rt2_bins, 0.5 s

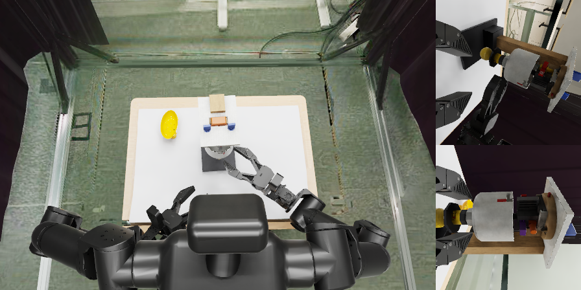R 377 -47 162, 63 78 -1, 78 -63 -1, 59. L 239 67 161, 73 -63 -25, -52 -76 38, 62. Camera 3 16 1334, 34 -1 -94, -2 -100 1

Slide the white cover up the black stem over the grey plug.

0 129 129 128 128 129 127 115 128 128 128 128 128 128 106
